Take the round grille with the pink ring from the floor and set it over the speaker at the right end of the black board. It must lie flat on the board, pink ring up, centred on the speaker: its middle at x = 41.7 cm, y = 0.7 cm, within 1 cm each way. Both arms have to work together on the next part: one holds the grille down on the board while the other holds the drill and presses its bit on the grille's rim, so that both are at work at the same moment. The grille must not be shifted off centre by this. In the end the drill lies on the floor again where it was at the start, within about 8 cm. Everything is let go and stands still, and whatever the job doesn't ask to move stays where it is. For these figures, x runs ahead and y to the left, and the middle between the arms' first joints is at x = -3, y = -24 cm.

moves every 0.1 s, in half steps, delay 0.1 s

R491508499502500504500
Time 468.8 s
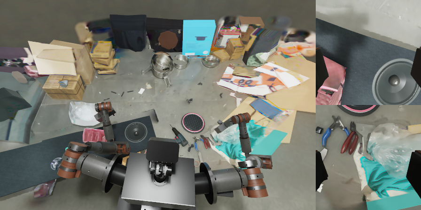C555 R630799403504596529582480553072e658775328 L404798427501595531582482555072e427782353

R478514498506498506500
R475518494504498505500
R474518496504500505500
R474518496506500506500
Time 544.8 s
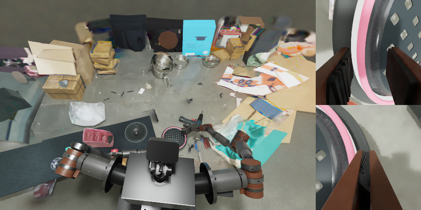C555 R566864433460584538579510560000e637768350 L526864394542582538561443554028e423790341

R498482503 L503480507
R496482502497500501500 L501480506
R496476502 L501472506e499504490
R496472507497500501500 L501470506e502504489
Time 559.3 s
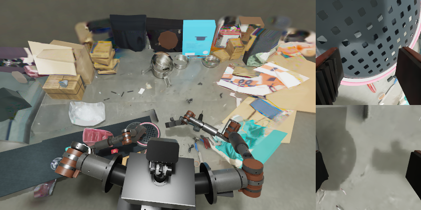C555 R533831429471587540593516534071e623757364 L475827399535589529562454564045e381788350

R521506501501506498500 L513500501496494502500
R519504500503506499500 L513500501496496502500
R525506502504508498500 L518502502496494502500
R528508501502508497500 L519502503495492504500e544506494
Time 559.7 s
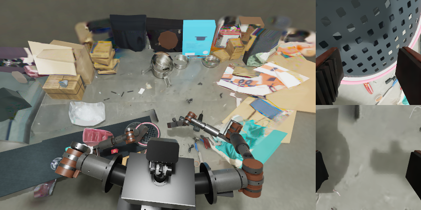C555 R538832429474586543595514529071e626758363 L478827399532590528560458568045e388789351

R527506503501508498500 L519500503495494504500e545506493
R527506503503508499500 L521500501494494501500
R528506501504508498500 L519502500493492503500
R528508501502508497500 L519500503495492504500
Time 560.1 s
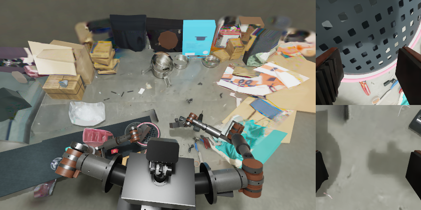C555 R544834429478586546597513523071e629759362 L482828400528592526557462573045e396789350

R521506501501506498500 L515498502
R521506501503506499500 L513500501496496502500
R525506502503508499500 L516502501495494504500
R528506501502508497500 L519500503495492504500
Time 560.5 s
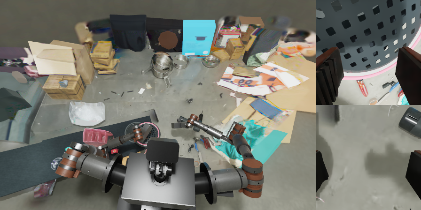C555 R549835430482585549598511518071e631759361 L485828400525594524555466577045e403789352

R528506501502508497500 L519502503493492503500
R527506503503508499500 L519500503496494502500
R528508501503508499500 L518500502496494502500
R528508501502510497500 L519502500493492503500
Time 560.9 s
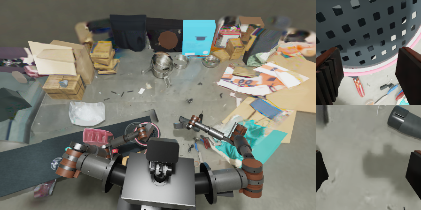C555 R555837430486585551599509512071e634760359 L489828400521595521551471581045e410788353

R519506500501506498500 L513500501496494502500
R519504500503504499500 L515500502496496502500
R528506501504508498500 L516502501495494504500
R528508501501510498500 L518500502495492504500
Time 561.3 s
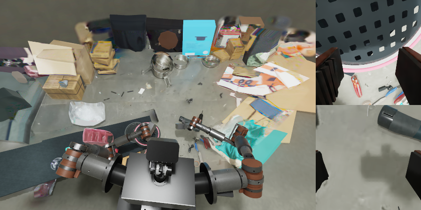C555 R560838430491584554600507506071e636761358 L492829400518597519548475584045e415786354

R528508501501508498500 L519500503495492504500e518484523
R527506503504508498500 L519500503495494504500e515482528
R527506503504508498500 L517500503495494504500
R526506500501508498500 L518502502496492502500
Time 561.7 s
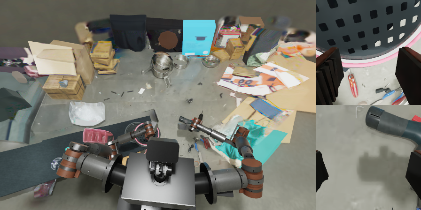C555 R566839430495583556600506500071e637762356 L496829401513598516543480588045e420783358

R522506499501506498500 L513500501496496502500
R521506501503506499500 L513500501496496502500e509484522
R525506502503508499500 L518502502496494502500e512480526
R528506501502508497500 L517502503495494504500
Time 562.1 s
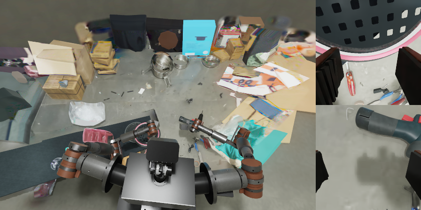C555 R571841431499582557600505494071e639763355 L499829401511599513539484591045e425780360

R528506501502508497500 L518500502495492504500
R525506502503508499500 L518500502495492504500
R528508501503508499500 L518500502495494504500e521478520
R528508501502508497500 L519500503495494504500e519476522
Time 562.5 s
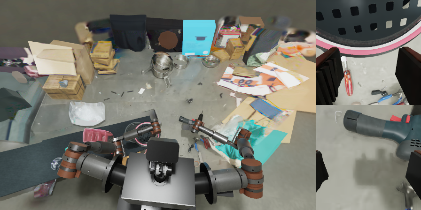C555 R577842431504581559599504488071e641764353 L503830401507599509535489593045e430777363

R521504501501506498500 L512500503496496502500
R519504500501506498500 L513500501496494502500
R525506502504508498500 L516502501495492504500
R527508503503508499500 L521500501495494504500
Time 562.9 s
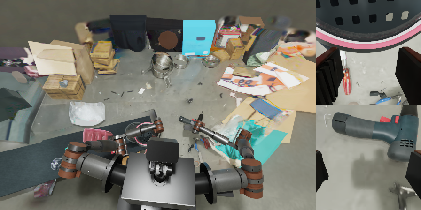C555 R582843431509580560598502483071e642765352 L506830401503600506531493595045e434773366

R528508501501508498500 L519500503495494504500
R528506501502510497500 L518500502494492501500e520476517
R528506501504510498500 L518500502494492501500e517474518
R523506500503508499500 L515500502495494504500
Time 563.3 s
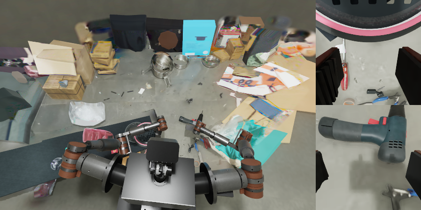C555 R588844432515578561597501475071e643766350 L510831402501600501524499597045e440768367

R520506498 L512500503498496503500
R519504500501504498500 L506500502
R521504501501506498500 L500500500
R516504501501506498500
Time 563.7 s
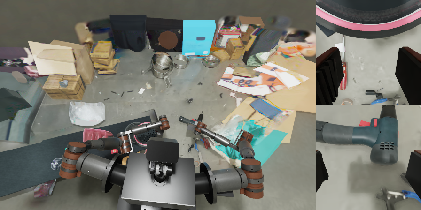C555 R592845432517577561596501472071e644766349 L512831402500600500523500597045e443765368

R516504501503506499500 Le498492511
R514504500 Le498492511
R512504500501504498500
R513504501
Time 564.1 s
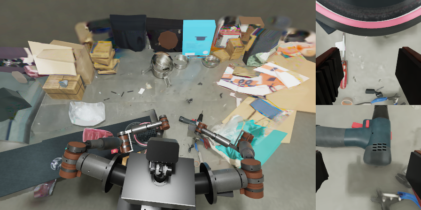C555 R596846432521576561595500468071e644767348 L513830402500600500523500597045e443765369

R512504500501502498500
R509502501501504498500
R507502500
R507502500
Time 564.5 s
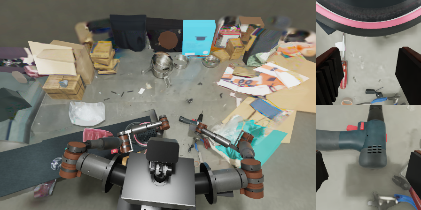C555 R598846432523576561594499466071e644767348 L513830402500600500523500597045e443765369

R509502501500502500500
R507500500
R504502500500502500500
R506502502
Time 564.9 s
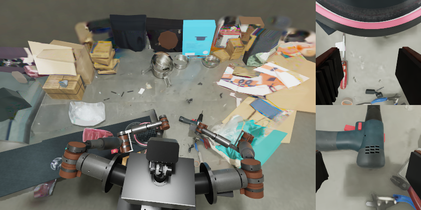C555 R599847432524576561594499465071e644767348 L513830401500600500523500597045e443765369

R504500500501502498500
R506502499
R507502500
R504500500500502500500
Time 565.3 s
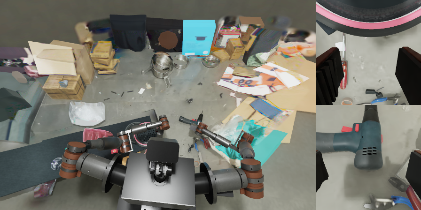C555 R601847432525575561593499463071e644767348 L513830402500600500523500597045e443765369

R504500500
R504502500
R506502499502502501500
R506500502
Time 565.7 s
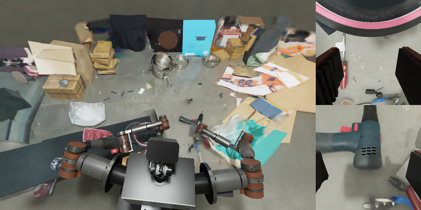C555 R601847432525575561593499462071e644767348 L513830402500600500523500597045e443765369

R506502502501502498500
hold
hold
hold
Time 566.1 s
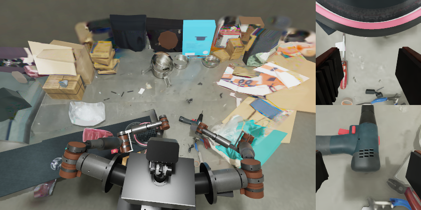C555 R602847433526574562592499461071e645768347 L513830402500600500523500597045e443765369

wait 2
L501512503
L502524504500498500500
L500526504
L499518502
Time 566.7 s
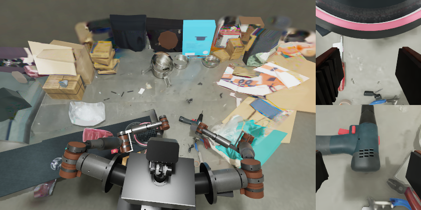C555 R602847433526574562592499461071e645768347 L512834403500600500521500598045e443765369

L499518502
L498526503
L498522503499498502500
L494518501
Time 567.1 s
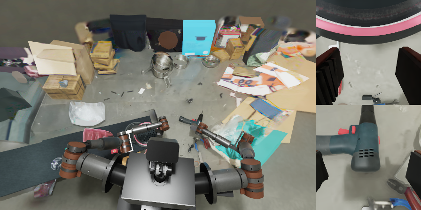C555 R602847433526574562592499461071e645768347 L512838404500600500521500598045e443765369

L492518502
L482514505
L475506506
L478502505
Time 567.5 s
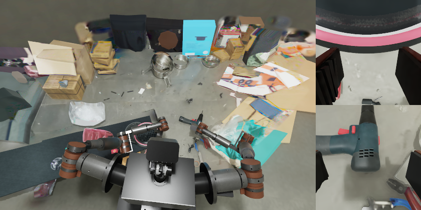C555 R602847433526574562592499461071e645768347 L511841404500600500521500598045e442766369

L478502505
L473502505
L472502506
L478502505
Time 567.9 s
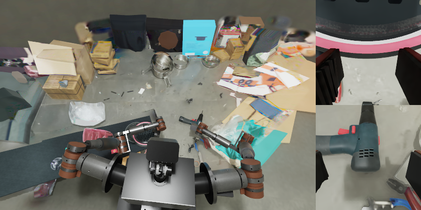C555 R602847433526574562592499461071e645768347 L506841405500600500521499598045e437768370

L478502505
L473500505
L472500506
L472502506
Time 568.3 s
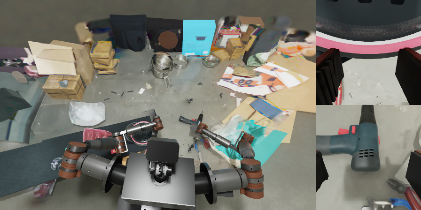C555 R602847433526574562592499461071e645768347 L500841407500600501521499598045e432770370

L483502504
L483502504
L479500503
L478500505
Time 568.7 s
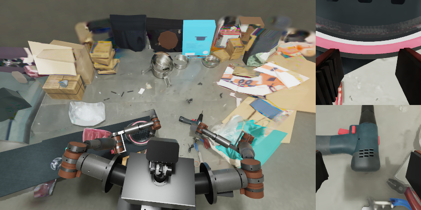C555 R602847433526574562592499461071e645768347 L496841407500600501521499598045e428772370

L481500504
L482500503
L486502503
L489502503
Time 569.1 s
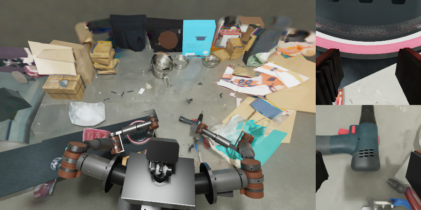C555 R602847433526574562592499461071e645768347 L493841408500600501521499598045e425773371

L489500503
L489500503
L489500503
L489502503
